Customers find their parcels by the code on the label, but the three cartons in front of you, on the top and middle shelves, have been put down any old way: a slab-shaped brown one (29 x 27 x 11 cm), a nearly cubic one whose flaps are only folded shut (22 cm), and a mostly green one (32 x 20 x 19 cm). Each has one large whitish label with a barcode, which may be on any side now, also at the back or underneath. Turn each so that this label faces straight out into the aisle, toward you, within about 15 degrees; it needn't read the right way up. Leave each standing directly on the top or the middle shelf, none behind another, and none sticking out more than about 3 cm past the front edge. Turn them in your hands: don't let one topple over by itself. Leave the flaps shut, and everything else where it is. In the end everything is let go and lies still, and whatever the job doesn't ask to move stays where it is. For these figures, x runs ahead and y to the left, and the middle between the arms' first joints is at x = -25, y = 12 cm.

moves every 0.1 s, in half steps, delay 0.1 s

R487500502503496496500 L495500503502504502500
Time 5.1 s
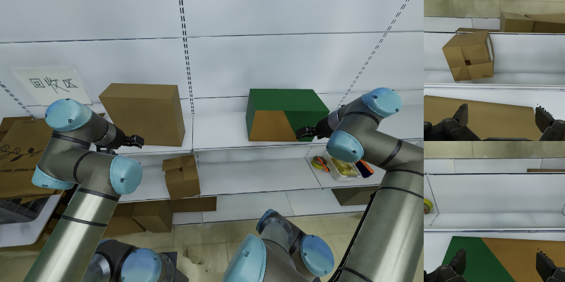C547 R601630374495587548400497495088 L416628359496588548400500492087

R477502502505494495500 L491500506505508505500
R477502502505494495500 L491500506506508503500
R479500502507494495500 L491500506506508503500
R475500501507494493500 L489498506506510503500
R467500502510490492500 L486500510505512505500
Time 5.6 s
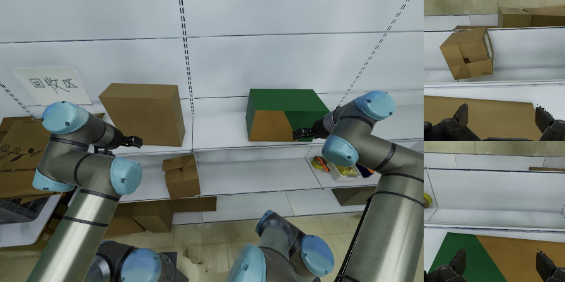C547 R596630374496585552401502490088 L414628360496586552400497498087

R465500502508492491500 L486500510505512505500
R467500502507490493500 L486500510505512505500
R469500502507492493500 L488500508507510505500
R471500501507490493500 L488500508507510505500
R467500502509490494500 L488500508507510505500
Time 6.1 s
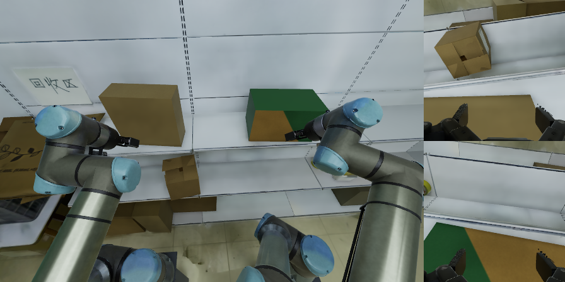C547 R589630374497582557402508483088 L412628362498583556400493506087

R467500502509490494500 L484498507507512505500
R465500502509490494500 L486500508505512505500
R465498502508490491500 L486500508505512505500
R465500500508490491500 L486500510505512505500
R478500500505494495500 L489500506505508505500
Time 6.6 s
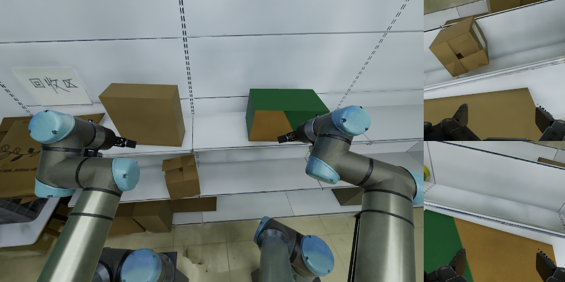C547 R581630375497579562404515476088 L408628364500580560402488515087

R478500500507494495500 L491500506505508505500
R475498501507492495500 L491500506505508505500
R465498502509488494500 L486498510507510505500
R467498502507490493500 L486500510507510505500
R465500502509490494500 L486500508507512505500
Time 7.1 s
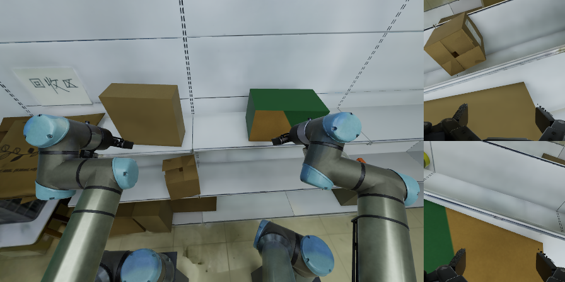C547 R575630375496575566406520471088 L406628366501577564404483521087

R465500502509490494500 L486500508507512507500
R478502500505492495500 L491500504503508505500
R478498500505492495500 L491500506503506505500
R477498502507492495500 L491500506505508505500
R467498504509488494500 L486496510507512505500
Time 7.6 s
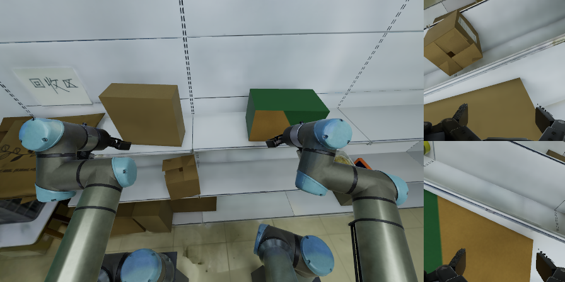C547 R569630375494572569410526466088 L403628367502575567406478527087

R467500502509488494500 L486500508507512505500
R465500502507488493500 L486498510507512505500
R467500502507490493500 L486498508507510507500
R467498504509490494500 L486500510507510507500
R467500504509490496500 L486500508507510507500
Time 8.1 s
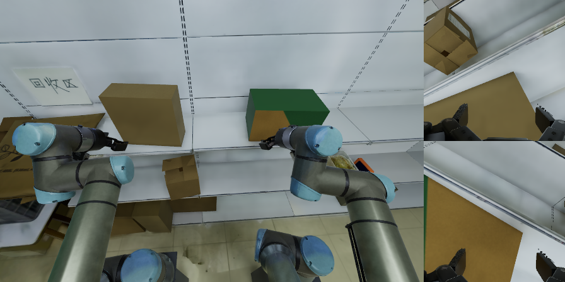C547 R561630376492567574414533460088 L400627369505571570410472534087

R467500504509488496500 L486500510507512507500
R467500504507488493500 L486498508507512507500
R467500504507488493500 L486500510507512507500
R467500504507490493500 L488498508507512505500
R467500504509488496500 L488500510507512505500
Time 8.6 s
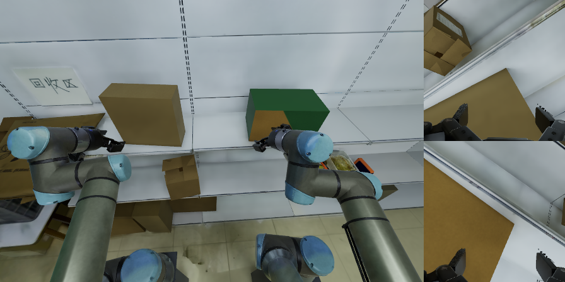C547 R554629376488563577419539455088 L397627371507568573416465541087

R467500504509488494500 L486500508507510507500
R466500506509488494500 L486500510507510507500
R464500505507490493500 L486500508507510507500
R466502506507490495500 L486500510507512507500
R467500504509488496500 L486498510507512507500
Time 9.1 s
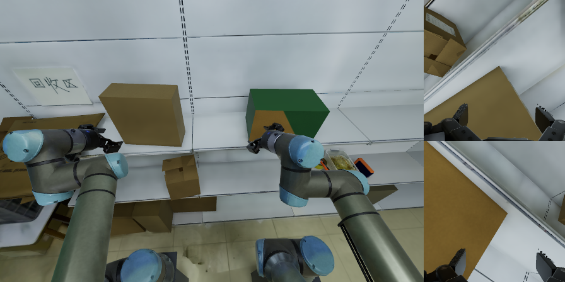C547 R546629378484558580425546452088 L394627373510564576421458546087

R477500504507492497500 L491500506503508505500
R477500504507492495500 L493496507505508505500
R475500505505492495500 L491496506505508505500
R466498506507490493500 L488496510507512507500
R466500508507490495500 L486498510507510507500
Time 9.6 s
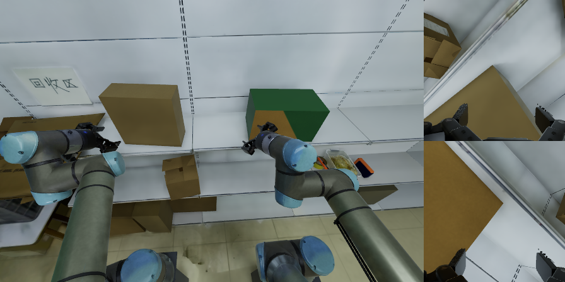C547 R540629379480554582431551449088 L392627375513562577427454550087

R466498508509490494500 L488498510507512507500
R468500508509488494500 L486498510507510507500
R477500504507492495500 L491498506505508505500
R479500504505494497500 L490496508505508505500
R473500505507492495500 L492498509505510505500
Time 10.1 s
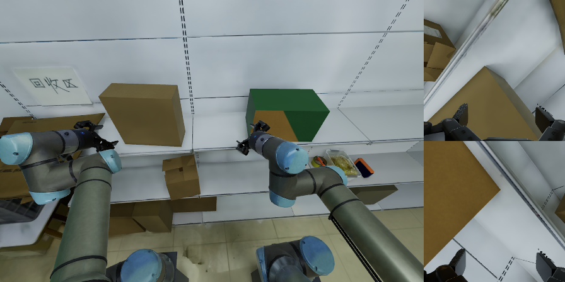C547 R534629380477550583436557448088 L390627376516559579433448553087

R466500508507490493500 L488498512507512507500
R466498508509490494500 L488498510507510507500
R468500508507490495500 L488496510507510507500
R468498508509490494500 L488496510507510507500
R478500506505492495500 L493496507505508505500
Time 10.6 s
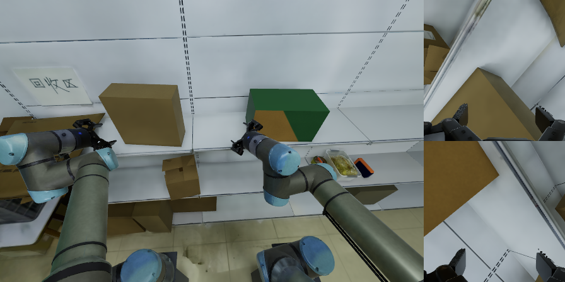C547 R527629382472546584443563447088 L387627379520556580441442556087

R477500506507494495500 L492498509505508505500
R474498507507494495500 L492498509505510507500
R466498508509490494500 L488498512507512507500
R468498508507490493500 L488496512507512507500
R468496510509490494500 L490498512507510507500
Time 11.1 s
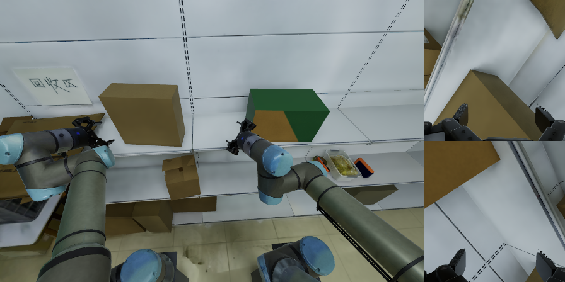C547 R521629383469543585449568447088 L385627381524554581448437557087

R466496510509490494500 L490496512507510507500
R478498506507494495500 L493498507505508505500
R478498506505494497500 L492496509505508505500
R474498507507494495500 L492498509507508505500
R466496510507490493500 L490498512507510507500
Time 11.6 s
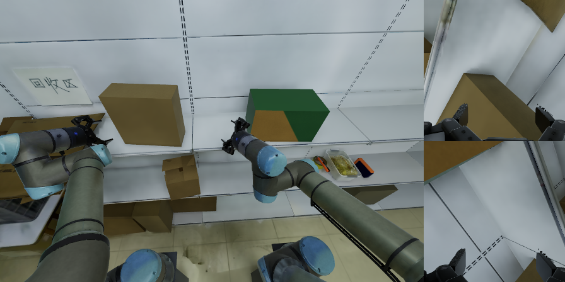C547 R515628385466539585455573448088 L384627383527551581455432558087

R466496510509490494500 L490498512507512507500
R468496510509492494500 L491496515507512507500
R466498510509492494500 L491498513507512507500
R478498508505494495500 L494498509505508505500
R478496508505494495500 L494498509505508505500
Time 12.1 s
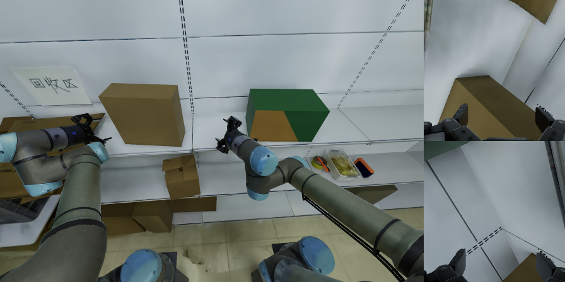C547 R508628387462536585462578450088 L382627386531549581464427558087

R474496507507492495500 L494498511506508503500
R466496510509492494500 L491498515507510505500
R468496510509490494500 L493498515507512507500
R468496510510492492500 L493498515507512507500
R468496510510492492500 L493498515507512507500
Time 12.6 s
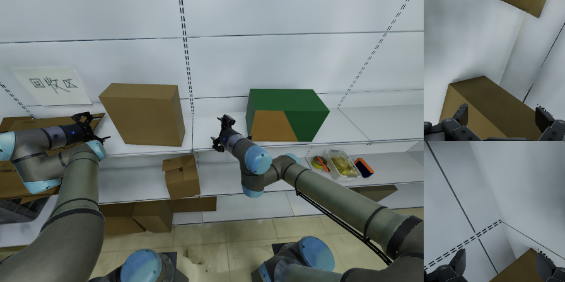C547 R502627389458533585469582453088 L381627388536547581472423557087

R474498507507494495500 L494498509505508505500
R476498508507494495500 L496498511505508505500
R474498509507492495500 L496498511505508505500
R467496512509492494500 L495498517507510505500
R466496510509490494500 L495498515507510505500
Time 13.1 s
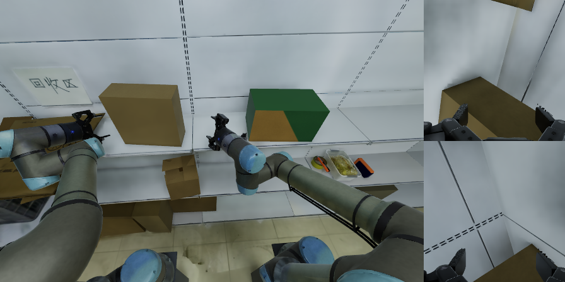C547 R496627391455530584475586456088 L379626391539545580479419555087

R466496510509490494500 L495498517507512505500
R468498510510490492500 L495498515507512505500
R474498507507494495500 L495498513505508505500
R474498507507494493500 L497500514505508505500
R472496507507494495500 L499498516507508505500
